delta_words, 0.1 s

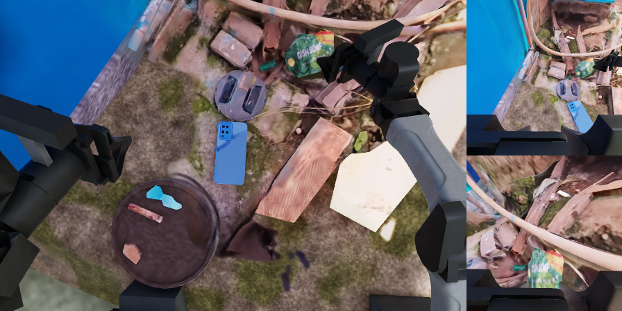R 175 726 237, -52 45 73, 86 27 44, 53. L -242 437 23, 23 69 69, 95 -1 -31, 52. Camera 760, -9 100 -1, 100 9 0

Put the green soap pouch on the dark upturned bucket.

R right 4 up 5 away 5 tipaway 1 cw 1 open 1 L right 0 tipaway 0 open 1
